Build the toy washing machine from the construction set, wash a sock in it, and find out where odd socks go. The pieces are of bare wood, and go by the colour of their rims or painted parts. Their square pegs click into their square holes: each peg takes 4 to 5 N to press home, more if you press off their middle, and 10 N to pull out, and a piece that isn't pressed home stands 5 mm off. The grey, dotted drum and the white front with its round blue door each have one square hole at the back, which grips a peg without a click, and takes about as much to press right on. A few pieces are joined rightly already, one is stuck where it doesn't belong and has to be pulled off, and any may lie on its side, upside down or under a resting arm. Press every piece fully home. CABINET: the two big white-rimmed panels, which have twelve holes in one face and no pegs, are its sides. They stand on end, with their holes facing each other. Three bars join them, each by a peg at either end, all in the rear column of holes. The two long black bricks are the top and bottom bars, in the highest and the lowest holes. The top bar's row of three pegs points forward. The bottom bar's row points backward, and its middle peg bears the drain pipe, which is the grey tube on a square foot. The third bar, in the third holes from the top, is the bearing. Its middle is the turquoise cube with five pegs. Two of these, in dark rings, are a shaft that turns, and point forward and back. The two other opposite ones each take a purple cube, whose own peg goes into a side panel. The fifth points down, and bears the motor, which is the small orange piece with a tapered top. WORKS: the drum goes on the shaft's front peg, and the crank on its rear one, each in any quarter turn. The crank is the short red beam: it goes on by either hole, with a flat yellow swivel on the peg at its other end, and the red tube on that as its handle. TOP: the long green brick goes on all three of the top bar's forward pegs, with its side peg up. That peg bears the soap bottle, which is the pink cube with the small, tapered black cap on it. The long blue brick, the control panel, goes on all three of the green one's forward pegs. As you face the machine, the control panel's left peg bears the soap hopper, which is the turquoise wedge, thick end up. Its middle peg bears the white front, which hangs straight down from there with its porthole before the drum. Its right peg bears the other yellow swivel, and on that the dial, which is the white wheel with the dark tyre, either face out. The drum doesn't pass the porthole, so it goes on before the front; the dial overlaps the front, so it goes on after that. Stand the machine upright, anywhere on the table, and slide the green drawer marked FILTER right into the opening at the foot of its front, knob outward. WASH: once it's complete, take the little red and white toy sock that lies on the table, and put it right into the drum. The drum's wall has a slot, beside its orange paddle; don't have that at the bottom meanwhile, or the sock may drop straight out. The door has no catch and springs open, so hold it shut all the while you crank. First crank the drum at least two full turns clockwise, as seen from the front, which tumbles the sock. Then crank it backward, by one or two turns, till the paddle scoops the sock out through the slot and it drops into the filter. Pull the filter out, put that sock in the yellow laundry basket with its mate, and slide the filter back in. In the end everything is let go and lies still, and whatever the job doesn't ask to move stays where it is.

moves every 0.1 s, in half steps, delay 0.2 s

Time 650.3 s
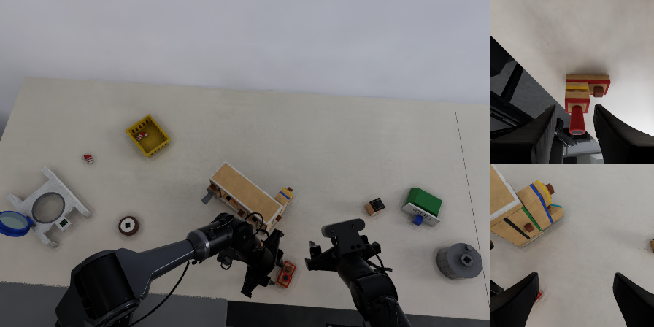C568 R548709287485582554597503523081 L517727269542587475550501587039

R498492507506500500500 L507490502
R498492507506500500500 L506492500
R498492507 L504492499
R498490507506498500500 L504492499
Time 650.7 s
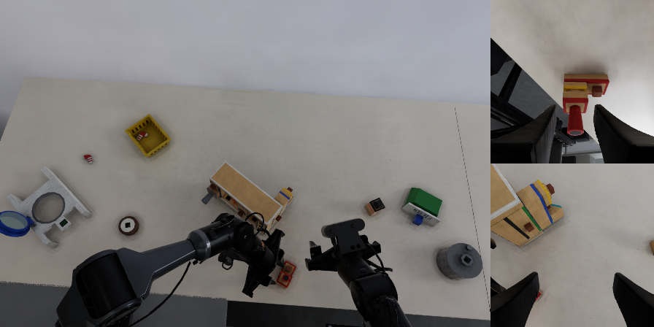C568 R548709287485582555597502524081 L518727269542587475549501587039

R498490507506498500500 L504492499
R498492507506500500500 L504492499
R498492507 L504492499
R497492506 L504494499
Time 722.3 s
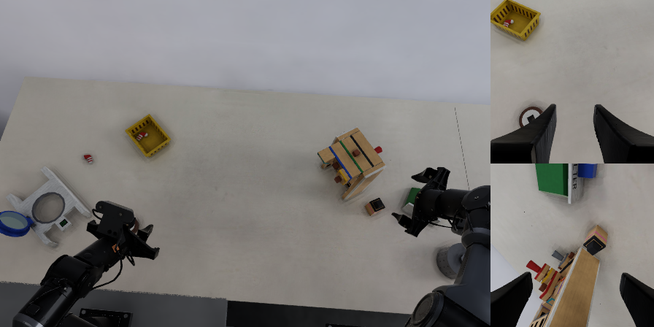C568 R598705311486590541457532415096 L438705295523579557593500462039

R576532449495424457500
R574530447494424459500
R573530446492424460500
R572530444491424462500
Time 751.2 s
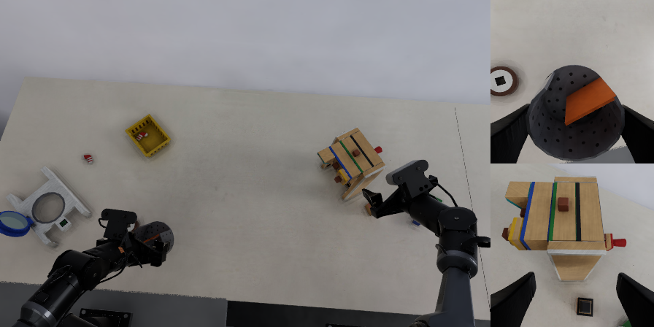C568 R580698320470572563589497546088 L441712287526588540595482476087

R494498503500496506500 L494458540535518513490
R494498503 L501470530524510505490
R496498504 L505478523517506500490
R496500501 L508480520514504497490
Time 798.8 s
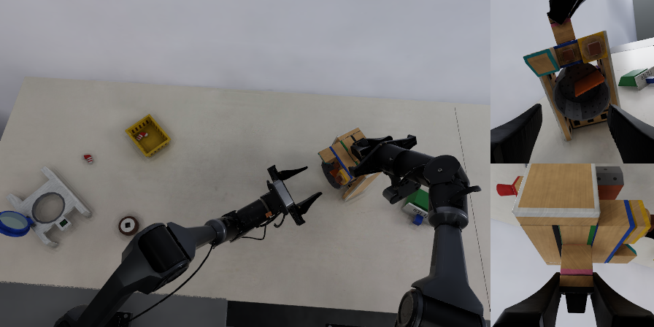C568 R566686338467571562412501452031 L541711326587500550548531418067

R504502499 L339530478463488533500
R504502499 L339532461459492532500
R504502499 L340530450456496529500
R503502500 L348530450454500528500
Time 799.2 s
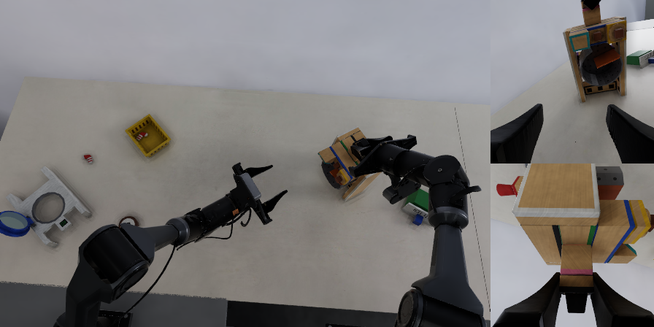C568 R566686337467571562412501452031 L516710325581521554549524416066

L355528454454502528500
R503502500 L351532464460496533500
L341538471464488538500
L333536495477476542500
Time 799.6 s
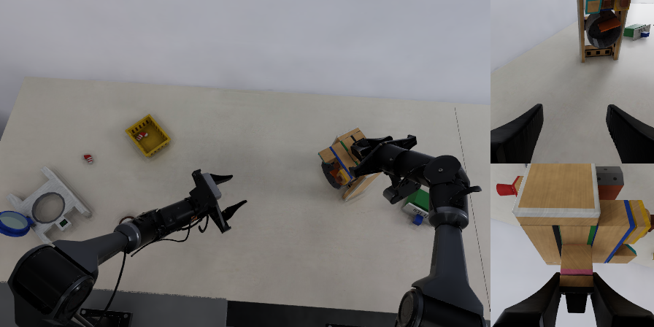C568 R566686337467571562412501452031 L491711318576544547548511413066

L329530516488466542500
L331516547504458544500
L334504567514454543500
L332502568516452546500
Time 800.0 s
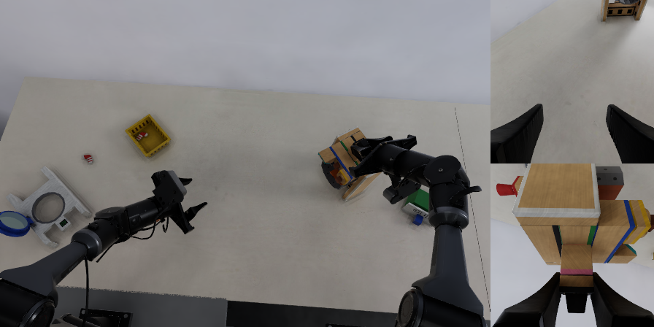C568 R566686337467571562412501452031 L465714318559563551556513419066

L329502563513452548500
L323508538502454551500
L319514517491454551500
L333526483474460545500
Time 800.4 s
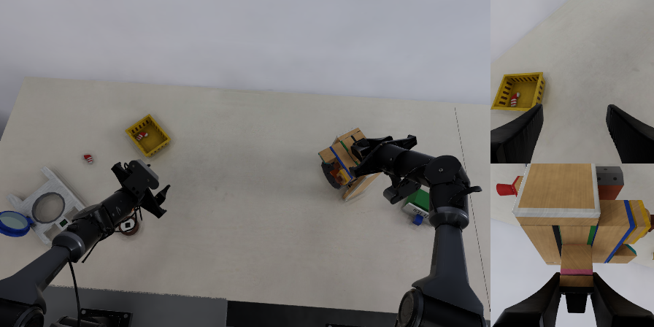C568 R566686337466571562412501452031 L438714329528568568569535437066

L356530464467466538500
L404526459469482525500
L436530442460490511500
L452536427453494501500
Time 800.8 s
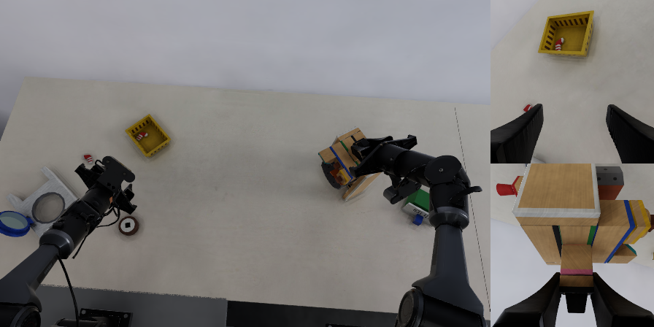C568 R566686337466571562412501452031 L413717328496577563572546448066

L480534416448506489500
L510530412448514475500
L529512427455526463500
L535496444462534456500
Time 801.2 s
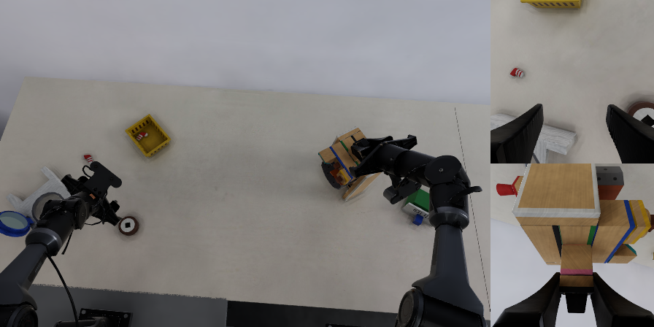C568 R566686337466571562412501452031 L406721317495590543573533440066

L469494460465524473500
L406502469462512495500
L366514463459498512500
L354516455459492521500
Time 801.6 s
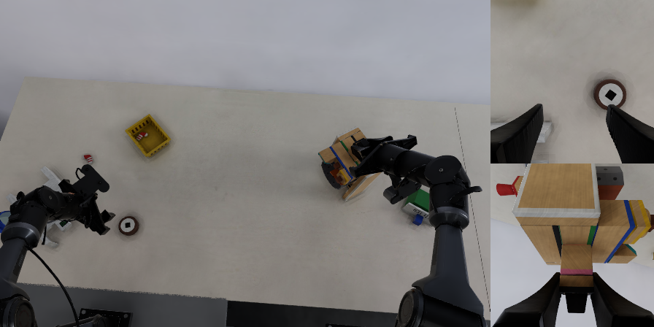C568 R566686337466571562412501452031 L405719310515596525569508428066

L372516449462490521500
L390512447464488518500
L437512461476492510500
L471510473483496503500
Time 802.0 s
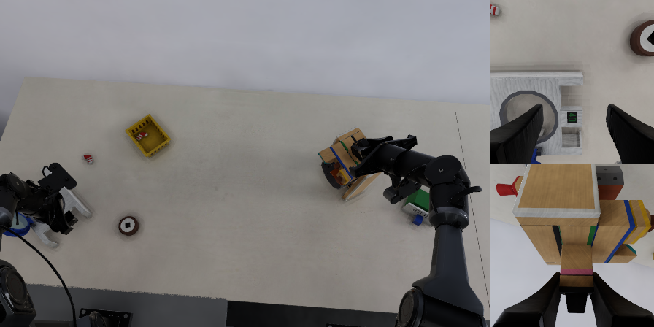C568 R566686337466571562412501452031 L381720305503600509571504430066

L495510483489498497500
L502510487490498496500
L504512487492498497500
L504512487492500497500
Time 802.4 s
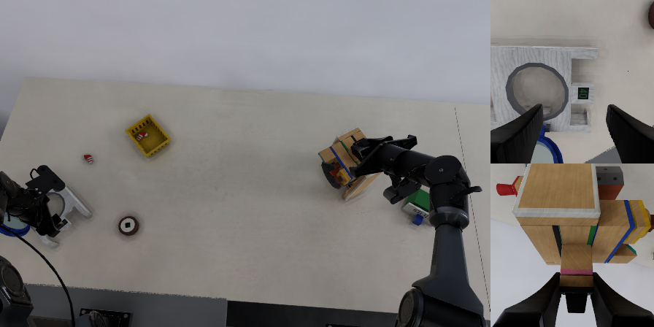C568 R566686337466571562412501452031 L375720303499600504573504432066

L504512487492500497500
L504512487492500497500
L504512487492500497500
L504512487492500497500
L503512486492500497500
L503512486492500497500
L503510489492500497500
L503510489492500497500
L503508489492498497500
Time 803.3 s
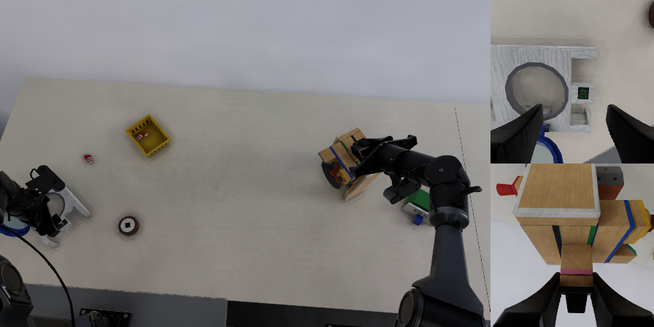C568 R566686337466571562412501452031 L375720303499600504573503432066

L503506492494498497500
L503506492494498497500
L503506492
L503506492
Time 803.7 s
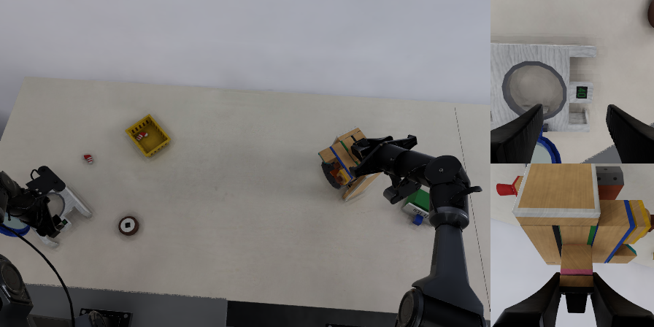C568 R566686337467571562412501452031 L375721302499600502573502432066

L504506493
L504506493
L504506493
L503506492
L503506492
L503506494
L501504496
L501504496
L501504496
L501504496
L506524497
L510538499
L510544499
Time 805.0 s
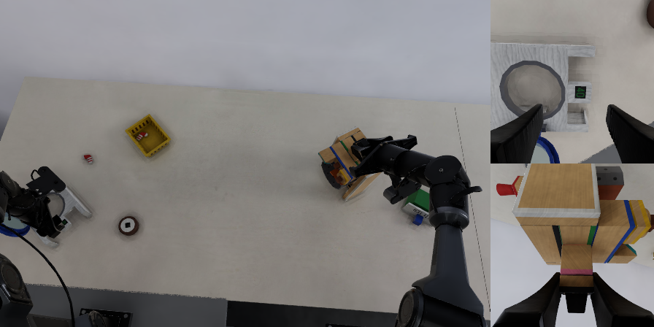C568 R566686337467571562412501452031 L375721302500600501573501432066

L508542500499502499500
L506538500
L504530499
L504528499
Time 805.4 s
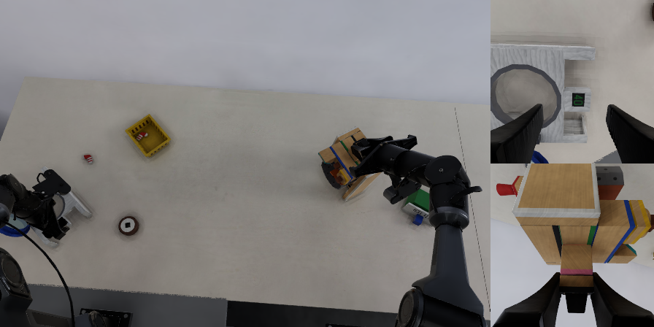C568 R566686337467571562412501452031 L376726301500600500574500432066

L506526500
L506526500
L506524500
L506522497
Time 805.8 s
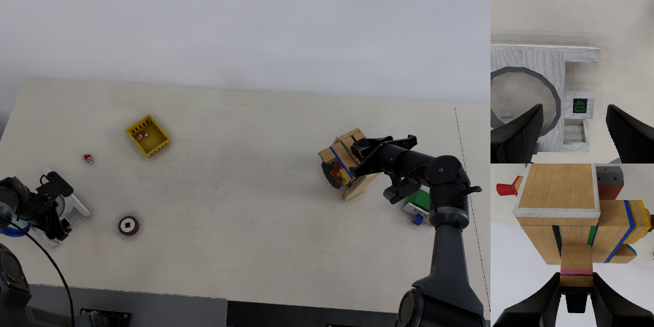C568 R566686337467571562412501452031 L376730302500600500574500432066

L506522497
L506518497
L506512497
L506508497499502499460
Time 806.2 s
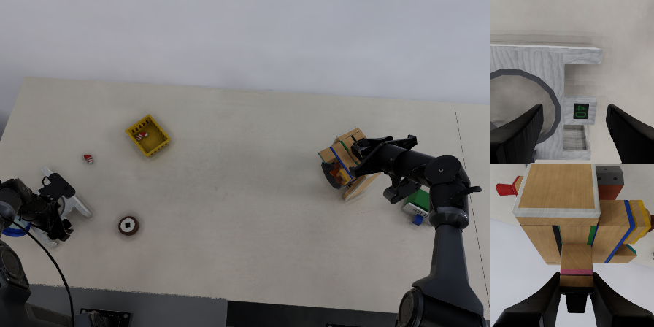C568 R566686337467571562412501452031 L376732302500600500574500432066

L507508499499502499460
L507508499499502499460
L506508497499502499460
L506508497499502499460
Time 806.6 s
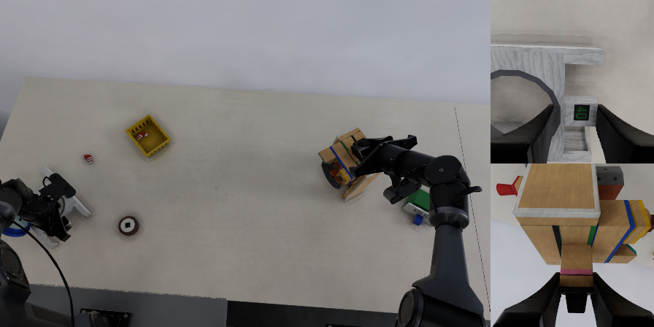C568 R566686337467571562412501452031 L376733302500600501574500432042

L506508497499502499460
L506508497
L506508497
L506508497
L506508497
L506506497
L506506497
L506506497
L506508497
L506474497
L507438496501500501490
L530396493524494510490
L545362495546486522490
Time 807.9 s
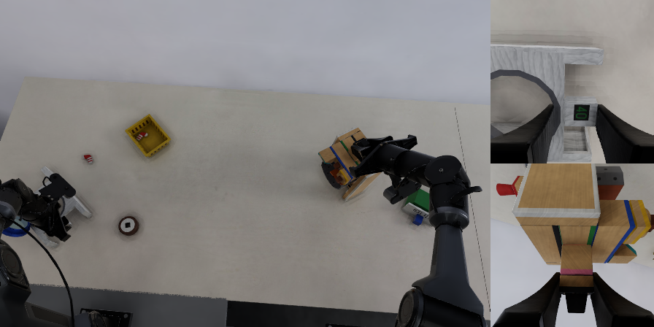C568 R566686337467571562412501452031 L376732301500600500574500432042

L559364501565476524490
L565378507575470520490
L570410546575464503490
L575432586575462488490
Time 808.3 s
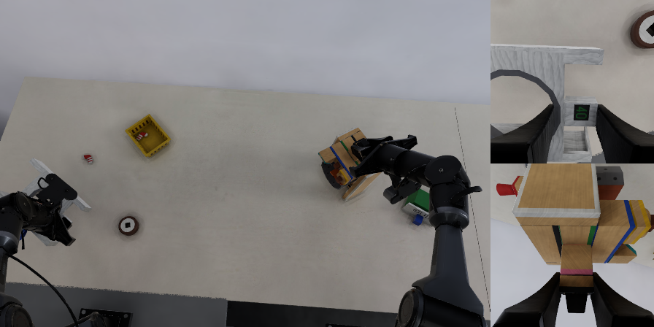C568 R566686337467571562412501452031 L386714299491597521577520440042

L590450616571462470490
L604456627566466459490
L620458618559472449490
L633462608553476440490
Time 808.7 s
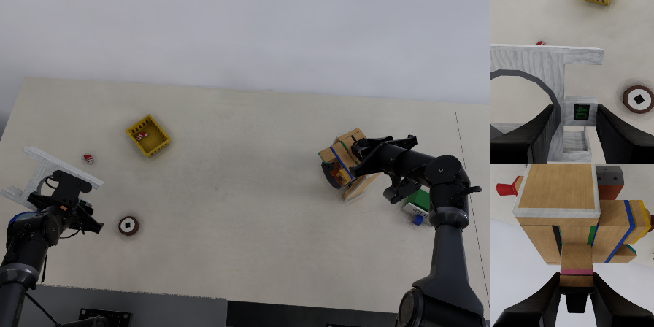C568 R566686337467571562412501452031 L400707310490585552589531466042

L644460588545482434490
L652456576541486430490
L658454556534492426490
L661452542528494423490
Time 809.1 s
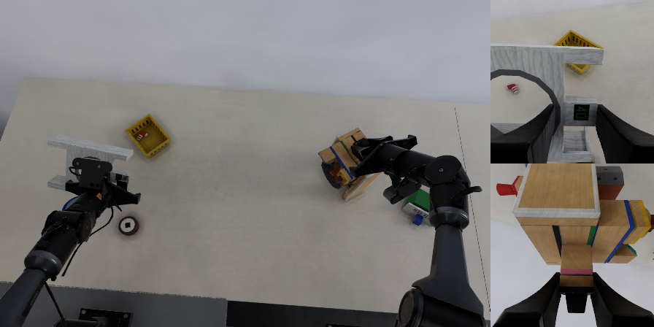C568 R566686337467571562412501452031 L422704326507571571599507484042

L664448522521500418490
L667448508515504415490
L670444488508510417490
L667444477503514417490
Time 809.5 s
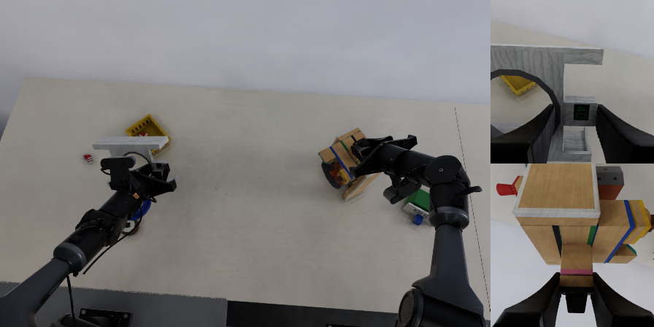C568 R566686337467571562412501452031 L448701330529555578594467488042

L660442461496516418490
L656442451491520416490
L655440444486522419490
L656438443481526421490
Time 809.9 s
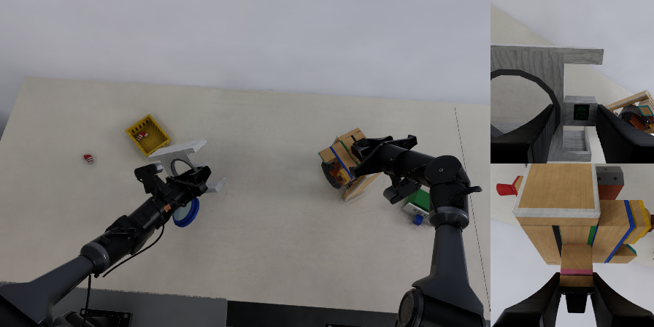C568 R566686337467571562412501452031 L475697325554539574570430486042

L660444464481526429490
L667446488484524435490
L668462515490522443490
L664476528491520450490
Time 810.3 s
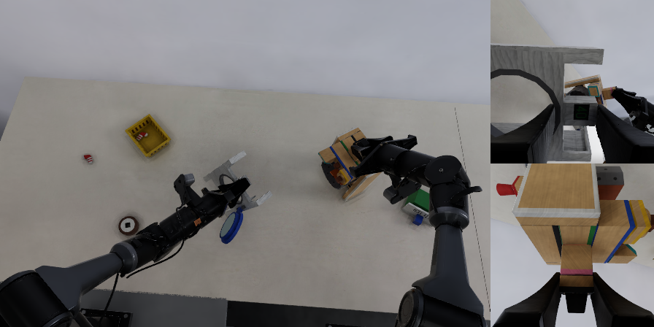C568 R566686337467571562412501452031 L500694317574525562537408492042

L658496531492518455490
L655508525491518456490
L638502522493516465490
L624510519493514476490
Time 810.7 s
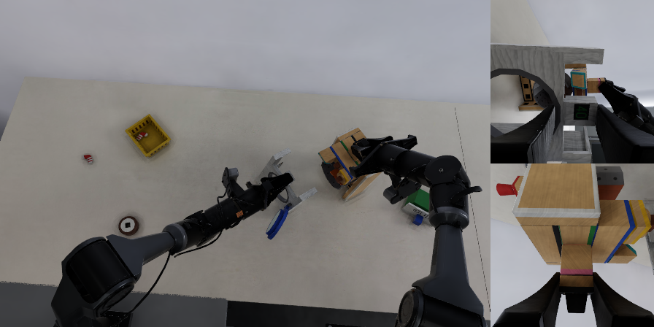C568 R566686337467571562412501452031 L527698322584511554514401498042

L579504510496508487490
L542500501499506496490
L516498496
L509496497
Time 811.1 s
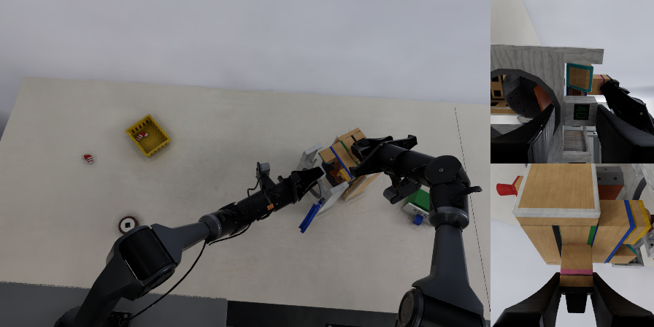C568 R566686337467571562412501452031 L544700325587501549500400501042

L509496497
L509496497
L507496496
L507496496
L510494496503502497490
L514490495504500493490
L520492497503502494490
L523492500
L523492506
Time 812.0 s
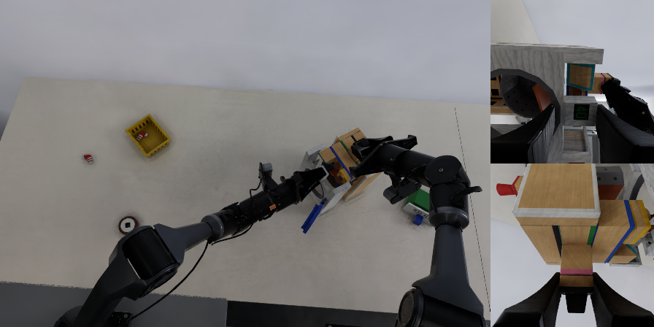C568 R566686337467571562412501452031 L545700325587500549499400501042

L521492507
L517492506
L517492503
L518490505
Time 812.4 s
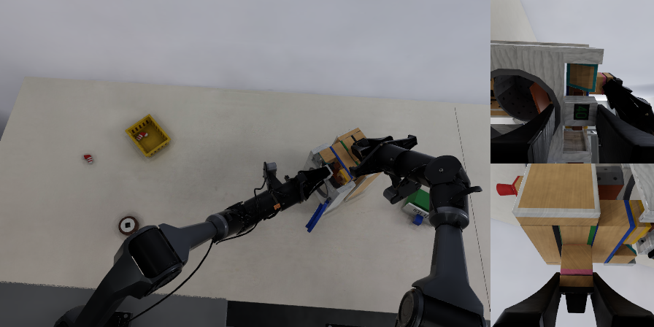C568 R566686337467571562412501452031 L548700326588498548498400501042

L517492503
L516492502
L516492502
L514492503
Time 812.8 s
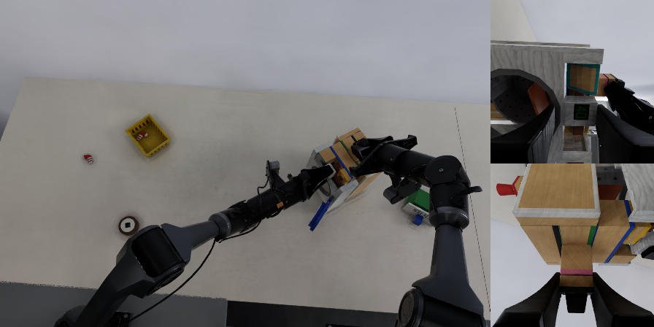C568 R566686338467571562412501452031 L549700327588498548498400501042

L513492502
L511492500
L510492499
L507492499
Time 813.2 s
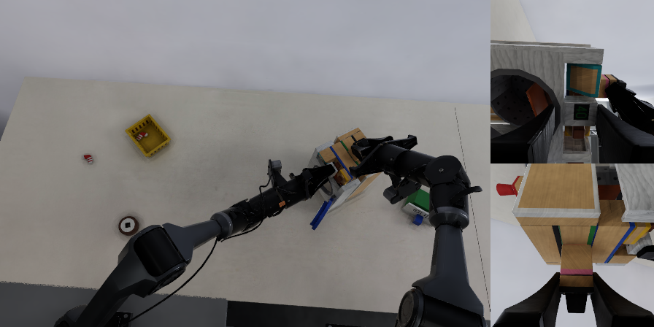C568 R566686338467571562412501452031 L551700327588498548498400501042

L507492499
L507492499
L507492499
L507492499
L507492499
L506492497
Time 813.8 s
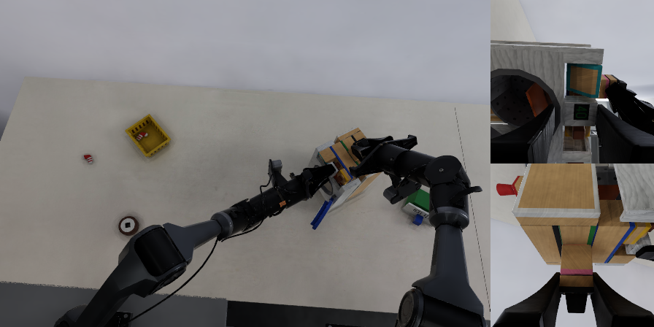C568 R566686338467571562412501452031 L551700327588498548498400501042

L504492499
L503492497
L503494497
L499494504
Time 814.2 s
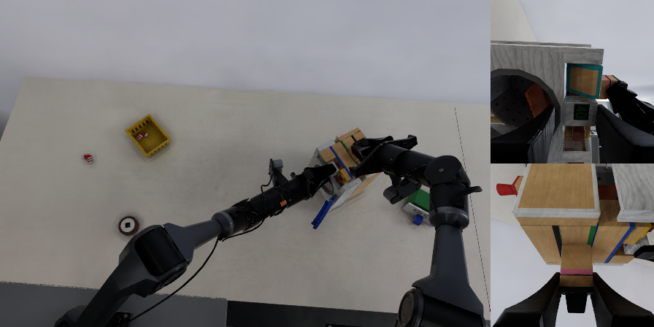C568 R566686338467571562412501452031 L551700328588499548498400501042

L494492508501498499490
L493494513
L494494511
L496494510
L497494508
L497494508
L498494507
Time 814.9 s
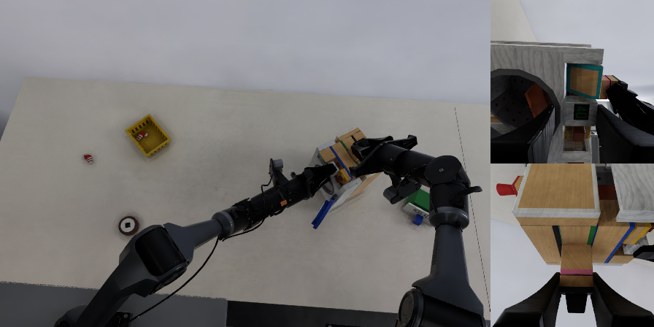C568 R566686338467571562412501452031 L551700328588499548498400501042

L501494507
L503494506
L504494504
L504494504501500499490
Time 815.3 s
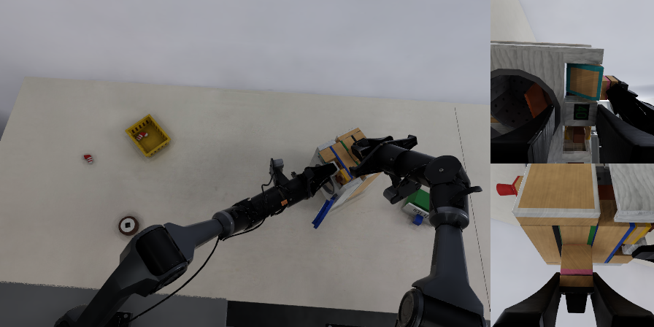C568 R566686338467571562412500452031 L552700328588499548498400501042

L506494503
L506494503
L504494501
R497502497 L503494500
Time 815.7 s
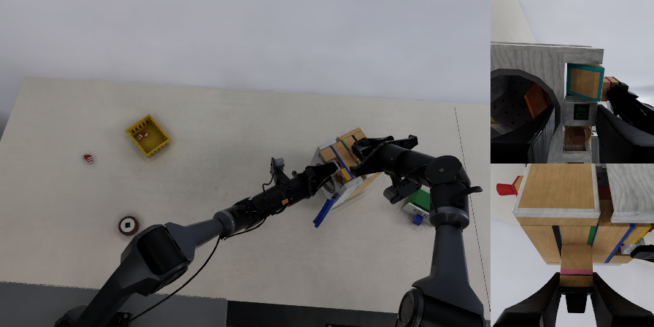C568 R566686338467571563412500453031 L552700329587498549498400501042

R497502497 L503494500
R497500497 L501494499
R497502497 L501494499
R497502497 L501494499
R497500497 L501494499
R497500497 L501496499
R497502497 L501494499
R497502497 L501494499
R497500497 L501496499
R497502497 L501496499
R497502497 L501494499
R497500497 L501494499
R497502497 L501496499
R496502499 L501496499
R496500499 L501494499
R497500497 L501496499
R497502497 L501496499
R497502497 L501494499
R497502497 L501494499
R497500497 L501494499
R496502499 L501496499
R497502497 L501496499
R482508490496494501490 L507492499
R469514485493488504490 L510492499501502499490
R468514484493488504490 L510490499
R461518480490486504490 L513490496
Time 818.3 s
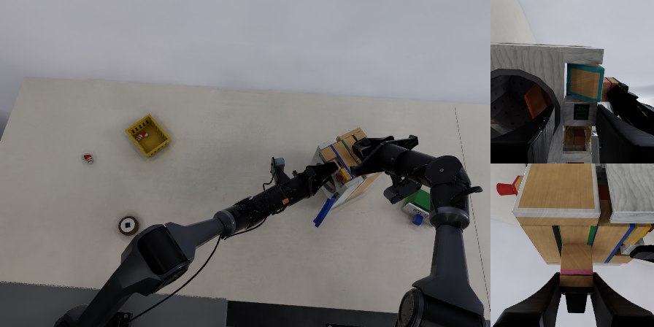C568 R567686338467571563412501453031 L553700329587499549498400501041

R457520475487484507490 L513488496
R451522472486484508490 L514486495503504497490
R451522472486484508490 L514486495
R447524468484482510490 L514486495
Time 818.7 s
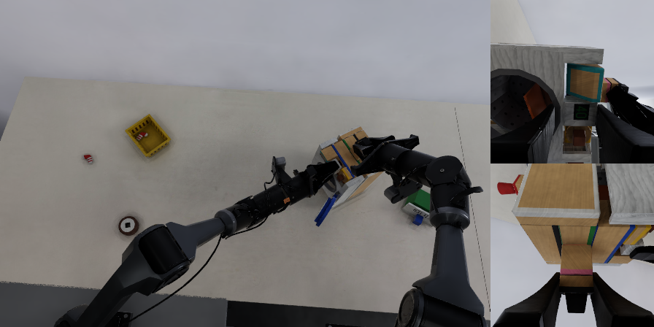C568 R567686338468570563411501454031 L553700330587499549498400501041

R444526468484482510490 L514484492
R441528465481480510490 L513484490
R437530464480480511490 L513484490
R436530462480478511490 L513482490503504497490
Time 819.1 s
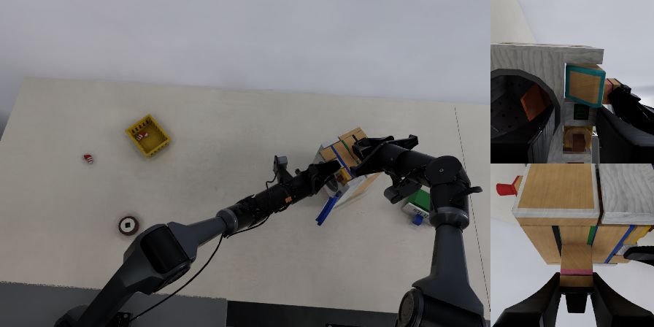C568 R566686338467571563412501453031 L554700330588499548498400501041

R436530462480480511490 L513482490503504497490
R436530462480480511490 L513482490503504494490
R436530462480480511490 L511482489504504496490
R436530462480478511490 L511482489504504496490
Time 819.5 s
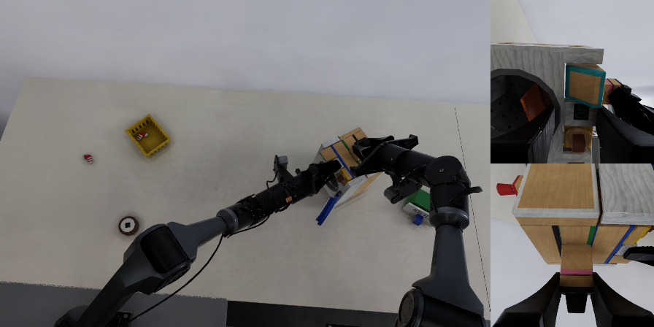C568 R567686338468571563412502453031 L554700330588499548499400501041

R436530462480478511490 L511482489504504496490
R436530462480480511490 L510482490503504494490
R436530462480480511490 L510482490504504496490
R436530462480480511490 L511482489504504496490
R451522470484484510490 L507486493503502497490
R464516477487488507490 L504490496
R471514481491490506490 L501492499
R476510484491492506490 L500492500
R482508487493494504490 L499494501503500497490
R486506488494496503490 L497496500
R487504493497496503490 L496496501
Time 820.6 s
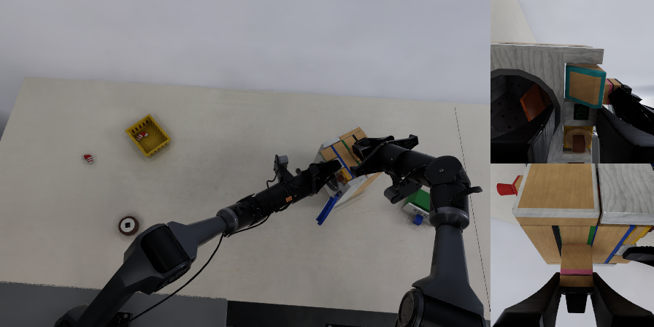C568 R567686338468571563412502453031 L555700330588499548498400501041

R490502496497498503490 L496498501
R494500497499500501490 L496498501501500499490
R500498500 L496500501
L496500501
R496498499 L494500503
R497498500 L494498503501500499519
L494498503501500499519
L494500503501498499517
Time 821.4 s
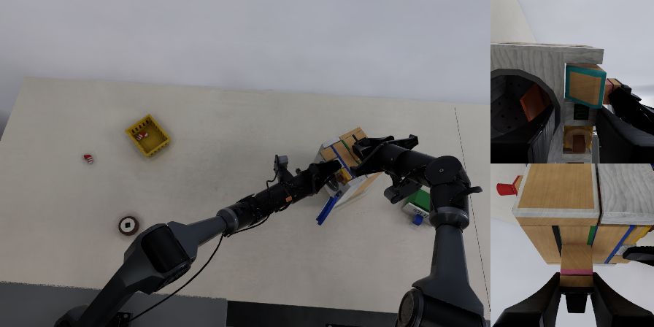C568 R567686338468571563412501453031 L555700330588499548498400501042

R497496500 L494500503
R497498500 L494498503
L494500503
R497498500 L494500503
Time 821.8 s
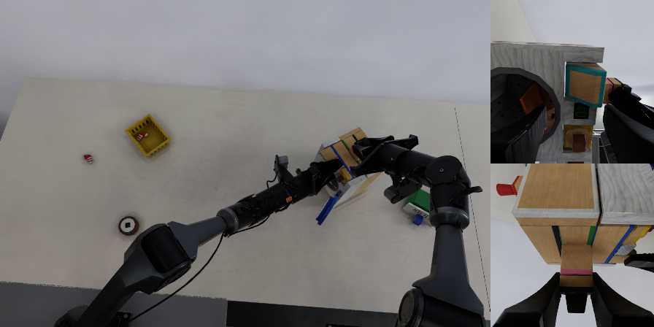C568 R567686338467571563412501453031 L555700330588499548498400501059

R497498500 L493500504
R497498500 L493500504
R497498500 L493498504
R496498499 L493500504
R497498500 L493500504
L493500504
